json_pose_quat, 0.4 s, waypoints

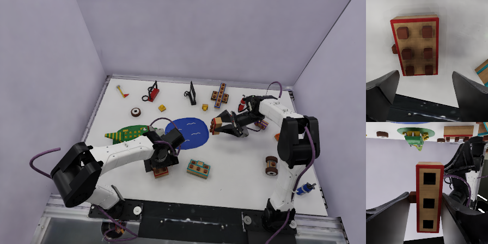R 356 -86 151, -15 83 -54, -98 -19 0, 42. L 182 143 63, 28 9 -95, 33 -94 1, 85. Camera -135 50 882, 56 2 -83, 7 -100 3
{"right": {"position": [0.356, -0.086, 0.151], "rotation": [0.307, -0.676, 0.559, 0.368], "gripper": 0.042}, "left": {"position": [0.182, 0.143, 0.063], "rotation": [0.021, -0.974, -0.169, -0.149], "gripper": 0.085}}

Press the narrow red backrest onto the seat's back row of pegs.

{"right": {"position": [0.355, -0.087, 0.150], "rotation": [0.313, -0.671, 0.555, 0.380], "gripper": 0.000}, "left": {"position": [0.198, 0.129, 0.096], "rotation": [0.039, -0.958, -0.032, -0.283], "gripper": 0.086}}
